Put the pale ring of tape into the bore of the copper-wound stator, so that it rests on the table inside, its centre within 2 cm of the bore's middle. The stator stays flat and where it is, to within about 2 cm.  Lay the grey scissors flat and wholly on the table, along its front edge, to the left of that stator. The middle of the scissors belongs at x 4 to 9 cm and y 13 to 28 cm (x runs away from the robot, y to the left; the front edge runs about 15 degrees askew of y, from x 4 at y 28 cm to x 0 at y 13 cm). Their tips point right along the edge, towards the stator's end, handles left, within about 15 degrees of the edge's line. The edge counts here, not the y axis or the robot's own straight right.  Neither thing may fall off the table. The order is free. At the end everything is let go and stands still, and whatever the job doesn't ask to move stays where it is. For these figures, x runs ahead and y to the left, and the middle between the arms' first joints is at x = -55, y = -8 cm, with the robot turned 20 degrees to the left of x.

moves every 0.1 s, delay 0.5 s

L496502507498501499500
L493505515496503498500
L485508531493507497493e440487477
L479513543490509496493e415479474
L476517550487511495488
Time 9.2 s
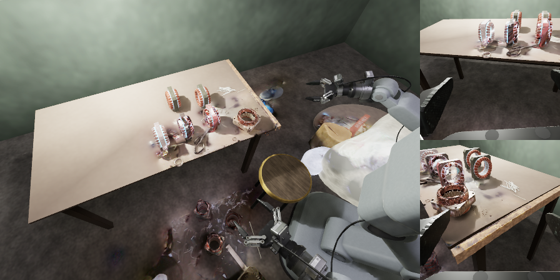C557 R616661427407528525526500597101e755668355 L531661294437529572576500565101e655670200

L474517554487511495492
L471516553486511495489e389433498
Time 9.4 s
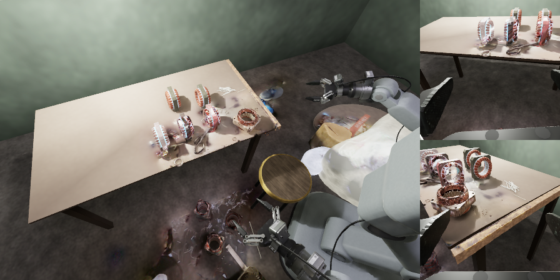C557 R616661427407528525526500597101e755668355 L530662297439532573577501564101e649669198

L472519551485511495492e398435516
L468518549485510496489
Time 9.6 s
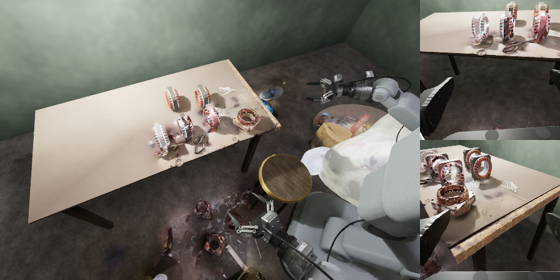C557 R616661427407528525526500597101e755668355 L526664305445539574581502559096e634665194

L468519553485511495492e414438549
L463519557483512495489e415429564
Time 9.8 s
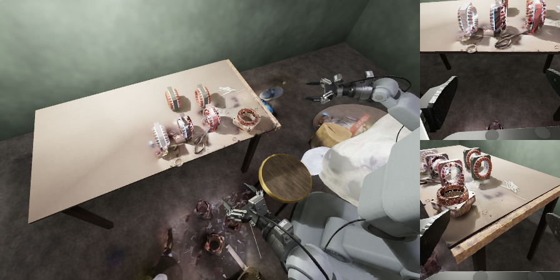C557 R616661427407528525526500597101e755668355 L521668317453547574585503552089e612656191

L457520561480513494492e415415582
L451520564478513495489e421414599
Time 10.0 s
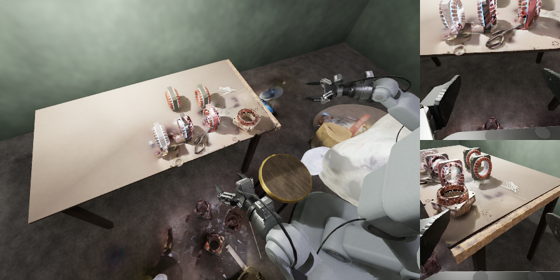C557 R616661427407528525526500597101e755668355 L517671327461556573589504545083e593646193

L443518563476513496492e432414616
L441511551478511499492e451427610
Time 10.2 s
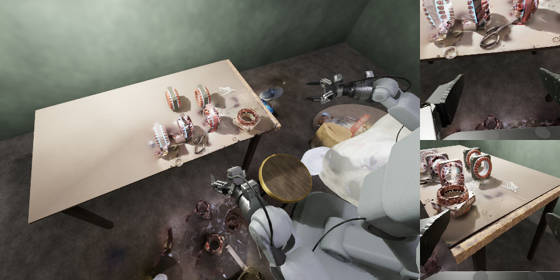C557 R616661427407528525526500597101e755668355 L514674336467561572592503539077e580638199

L445504536483507502495e474446594
L462499516492501502500
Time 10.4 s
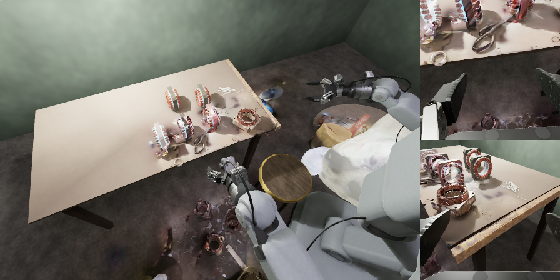C557 R616661427407528525526500597101e755668355 L513678346476567570595500532071e568630209

L482505503496500500500
L492503500
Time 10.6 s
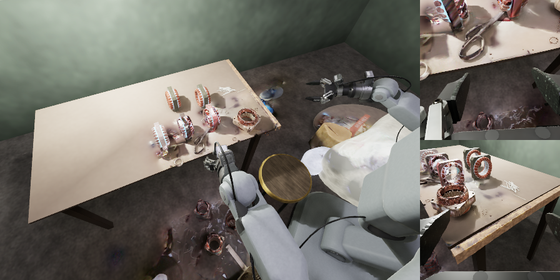C557 R616661427407528525526500597101e755668355 L509684359488576564598497521064e557619227

L496499501e500492505
L498499500e500492502
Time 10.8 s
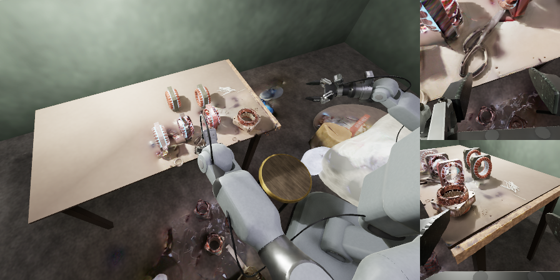C557 R616661427407528525526500597101e755668355 L499684369492583555599500514061e550609245

L497499499
hold
